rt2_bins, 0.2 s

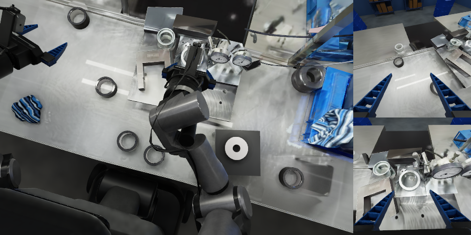R 480 -98 163, 67 4 -74, 5 -100 -1, 95. L 433 325 230, 78 -20 -59, -26 -96 -3, 101. Camera 225 -126 881, 13 4 -99, 28 -96 0

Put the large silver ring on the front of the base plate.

0 131 133 125 128 129 125 18 128 128 128 128 128 128 0
